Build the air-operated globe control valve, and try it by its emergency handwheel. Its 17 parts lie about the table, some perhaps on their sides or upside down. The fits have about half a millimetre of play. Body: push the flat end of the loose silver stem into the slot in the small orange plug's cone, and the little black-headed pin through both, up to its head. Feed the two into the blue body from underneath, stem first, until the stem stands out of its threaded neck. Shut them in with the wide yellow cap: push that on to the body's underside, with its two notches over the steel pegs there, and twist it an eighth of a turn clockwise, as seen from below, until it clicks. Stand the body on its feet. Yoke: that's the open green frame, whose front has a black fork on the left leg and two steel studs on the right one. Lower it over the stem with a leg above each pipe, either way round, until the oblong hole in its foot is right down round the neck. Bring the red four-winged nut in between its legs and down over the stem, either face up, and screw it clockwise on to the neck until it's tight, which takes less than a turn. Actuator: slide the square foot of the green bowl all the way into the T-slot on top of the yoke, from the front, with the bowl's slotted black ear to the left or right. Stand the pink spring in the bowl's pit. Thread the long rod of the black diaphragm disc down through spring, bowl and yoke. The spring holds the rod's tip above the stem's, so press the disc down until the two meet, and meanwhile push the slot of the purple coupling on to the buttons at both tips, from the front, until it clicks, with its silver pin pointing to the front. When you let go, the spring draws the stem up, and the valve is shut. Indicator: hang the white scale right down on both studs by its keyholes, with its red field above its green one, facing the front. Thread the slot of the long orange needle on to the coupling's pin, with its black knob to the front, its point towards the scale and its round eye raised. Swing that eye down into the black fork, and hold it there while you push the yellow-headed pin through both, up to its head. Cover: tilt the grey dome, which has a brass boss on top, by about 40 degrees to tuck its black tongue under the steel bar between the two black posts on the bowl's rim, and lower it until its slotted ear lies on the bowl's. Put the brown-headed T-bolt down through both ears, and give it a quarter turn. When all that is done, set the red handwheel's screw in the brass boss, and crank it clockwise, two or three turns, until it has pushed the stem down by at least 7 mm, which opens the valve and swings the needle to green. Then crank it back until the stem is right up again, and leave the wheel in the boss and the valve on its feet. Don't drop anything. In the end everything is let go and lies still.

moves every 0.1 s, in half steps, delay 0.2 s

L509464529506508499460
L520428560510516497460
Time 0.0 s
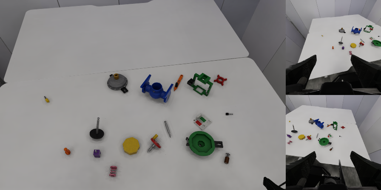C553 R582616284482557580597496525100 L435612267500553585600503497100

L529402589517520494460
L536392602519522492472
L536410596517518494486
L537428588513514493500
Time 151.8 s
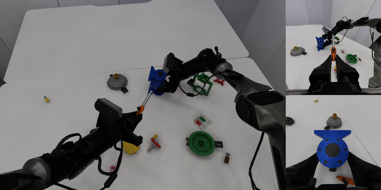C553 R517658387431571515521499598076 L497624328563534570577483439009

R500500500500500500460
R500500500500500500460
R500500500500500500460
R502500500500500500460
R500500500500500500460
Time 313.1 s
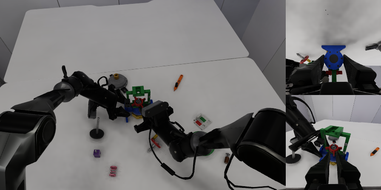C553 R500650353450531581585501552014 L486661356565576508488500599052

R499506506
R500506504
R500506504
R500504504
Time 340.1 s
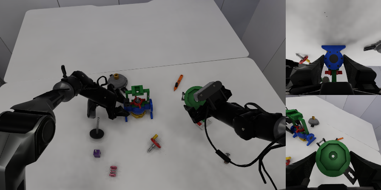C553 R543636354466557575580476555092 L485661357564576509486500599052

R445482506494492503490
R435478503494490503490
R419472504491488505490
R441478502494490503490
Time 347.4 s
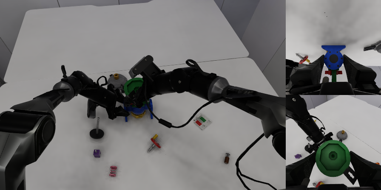C553 R495631357444571543561499579092 L485661357564576509486500599052

R499498508
R499498506
R500498504
R498498504
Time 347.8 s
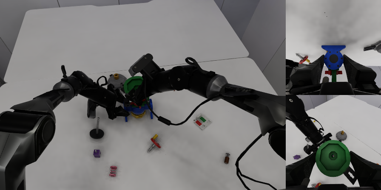C553 R495631359444571543561499579092 L485661357564576509486500599052

R500498504
R500498504
R499498506
R499498508
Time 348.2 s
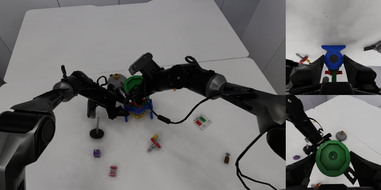C553 R494631360444571543561499580092 L485661357564576509486500599052

R499496508
R499498506
R499498506
R499498506
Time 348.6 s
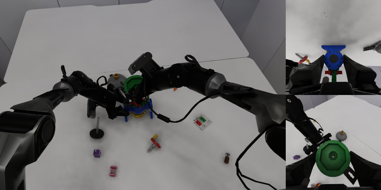C553 R494631360444572542560499580092 L485661357564576509486500599052

R499498506
R502498504
R500498504
R500498504
R500498504
R500498504
R502498504
R502498504
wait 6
R500498502500500500514
R500500500500500500509
R500500500500500500507
R501506492
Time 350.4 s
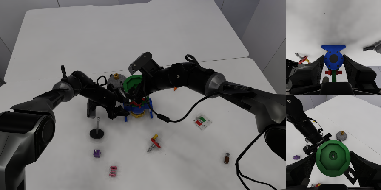C553 R494630361444571543561499580095 L485661357564576509486500599052

R495476491
R489446493
R491454491496496498500
R495476487496496496500
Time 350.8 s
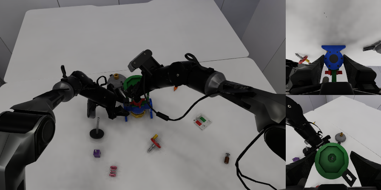C553 R493628362444570544561500579099 L485661357564576509486500599052

R500500480495494493500
R500506480495494493500
R500506482495494493500
R500506482495496493500
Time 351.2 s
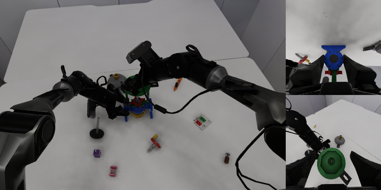C553 R492622363443569545562500579099 L485661357564576509486500599052

R500504484496496496500
R499502490
R499500494
R499500494
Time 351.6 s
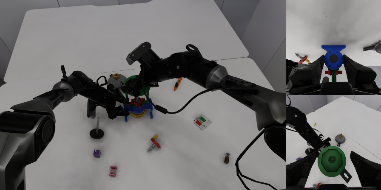C553 R493623362444571543561500579099 L485661357564576509486500599052

R498502496
R498502496
R498502496
hold
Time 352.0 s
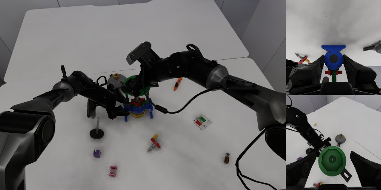C553 R493623362444571543561500580099 L485661357564576509486500599052

hold
hold
hold
R530496501498506498500 L500500500500500500518
R560490502496510498500 L500500500500500500517
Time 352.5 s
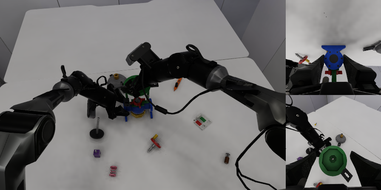C553 R493623362444571542560500580099 L485661357564576509486500599052

R582486503496514498500 L500500500500500500514
R567488509498512498500 L496500504
R568492505496512498500 L493502505
R574494500496514496500 L493500505
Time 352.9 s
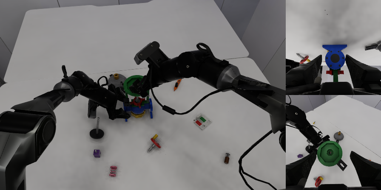C553 R501621360446572543563500577099 L486661357565576508488500599068

R589492497494516495500 L493500505
R566494501496512496500 L495500506
R567496497496512498500 L482486502
R575498490494514497500 L470470499
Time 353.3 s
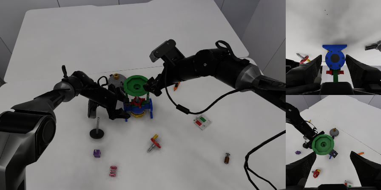C553 R512619360451574545568500573099 L486661357565576508488500599068

R590498485494518495500 L462458496
R565498493496514498500 L470464497
R566500489496514498500 L484478496
R572502483494516497500 L494490495
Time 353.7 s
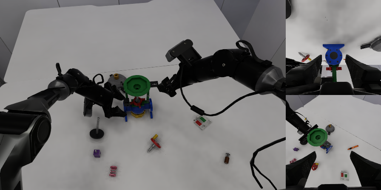C553 R525618357456576547573500568099 L481657357564576509487499599068

R587502477492518495500 L498492496
R564502485494514497500 L500492496
R562504480494514497500 L500494498
R569508473494516497500 L500496498
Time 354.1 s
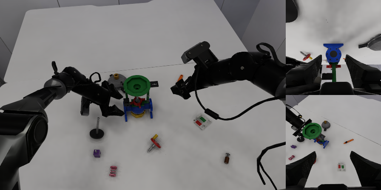C553 R534618354460578548577501564099 L480656357564576509487500599068

R582508466494518495500
R561508478496514498500
R559508474494514497500
R566512467494516497500
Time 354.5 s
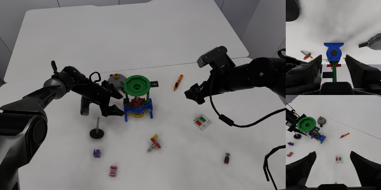C553 R546618348465580549582500557099 L480655356564576509487500599068

R577514458492518497500
R557512472494514497500
R554514467494514497500
R558518460494516497500
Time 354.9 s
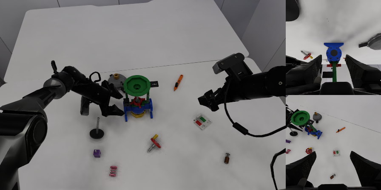C553 R555619343469581550586501552099 L480655356564576509487500599068

R568522449492520495500
R550518463494514497500
R548518461494516497500
R553522455492516497500
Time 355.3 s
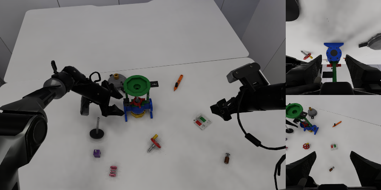C553 R564622335475583550590500544099 L480655356564576509487500599068

R556526448492518497500
R544522460492514497500
R536520464494514499500
R532520467494514499500
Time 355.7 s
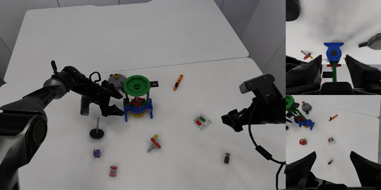C553 R571624328479585549592500539099 L480655356564576509487500599068

R529520469494512499500
R527518475494510499500
R522514478496510500500
R518512484496508500500
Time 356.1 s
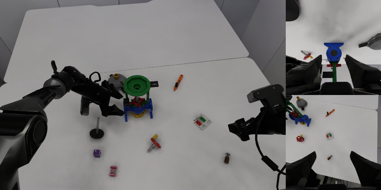C553 R576627322483586548594501533099 L480655356564576509487500599068

R516510486496508500500
R516510486496506498500
R516510486496506498500
R518512486496508500500
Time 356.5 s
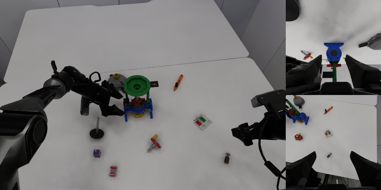C553 R577628320484586548595501531099 L480655356564576509487500599068

R513510491498506500500
R511506495
R506504499
R506502501
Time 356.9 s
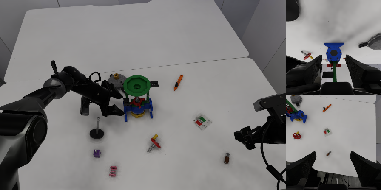C553 R579629318485587548596500529099 L480655356564576509487500599068

R506502501
R504502500
R504502500
hold
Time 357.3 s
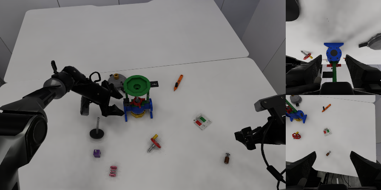C553 R579629317486587548596500528099 L480655356564576509487500599068

hold
hold
hold
L490464495513508507483
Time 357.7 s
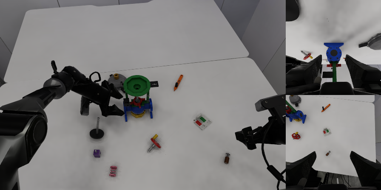C553 R580629317486587548596500528099 L480655356564576509487500599068

L479426490525516515483
L471400485534522520491
L470394483538526522500
L472406475538528524500
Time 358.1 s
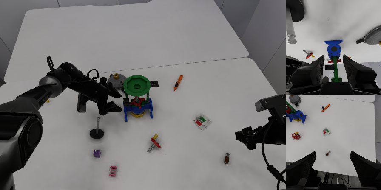C553 R580629317486587548596500528099 L478648355561578512491492599052

L475418471536528524500
L481436468532532523500
L487450469530536523500
L497472468526540523500
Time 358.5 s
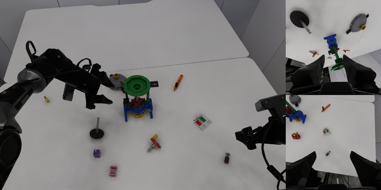C553 R580629317486587548596500528099 L472630351553582521509470595051

L506488466524544525500
L511504467520546524500
L513514467516548522500
L515524469514548522500
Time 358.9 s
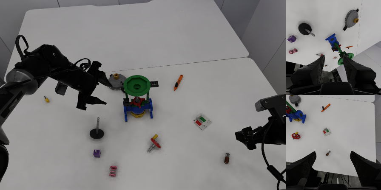C553 R580629317486587548596500528099 L472626346547586521533461586051

L515530469512548521500
L515536469508550521500
L515540469508550521500
L516546465504550521500
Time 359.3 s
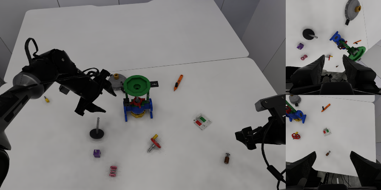C553 R580629317486587548596500528099 L473630340542590515558461572051

L518554462502552520500
L517560457498552520500
L515562453496550520500
L514566447494550519500
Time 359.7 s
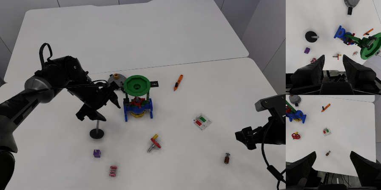C553 R580629317486587548596500528099 L475636335536593507576467555051

L514568441492550519500
L511568437490548519500
L509568437488546519500
L505552454491534513500
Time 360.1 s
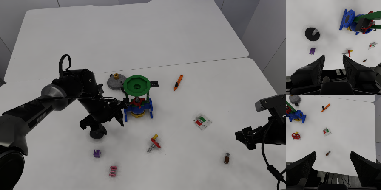C553 R580629317486587548596500528099 L477647324524597493593479532051

L503548454491530513500
L501546454491530513500
L501546454491530513500
L501534468493522509500
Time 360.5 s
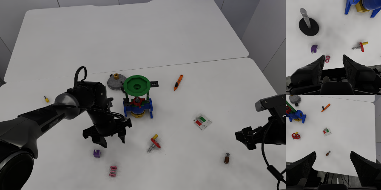C553 R580629317486587548596500528099 L477654315515597483598488516051

L501530474495518508500
L501526476495518508500
L501526476495518508500
L500524480495516506500
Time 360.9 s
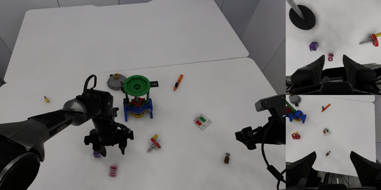C553 R580629317486587548596500528099 L477657311509597479599493508051

L500522482498514504500
L500520484498512504500
L501520486498512504500
L501520488498512504500
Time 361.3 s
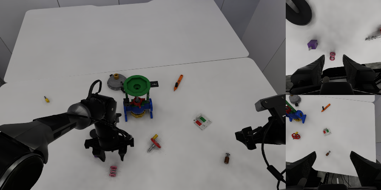C553 R580629317486587548596500528099 L476660306504597475600496501051

L503518490498512504500
L503516494500508502500
L504512496500506500500
L504510498
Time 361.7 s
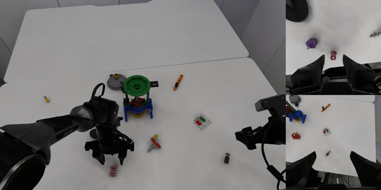C553 R580629317486587548596500528099 L475661305502597474600498498051

L504510500
L506510501
L506510503
L504508500
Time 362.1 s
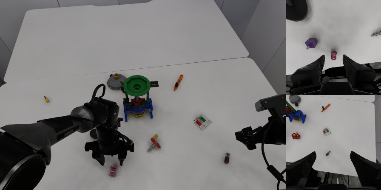C553 R580629317486587548596500528099 L475661304501596474600498497051

L502504500
hold
hold
hold
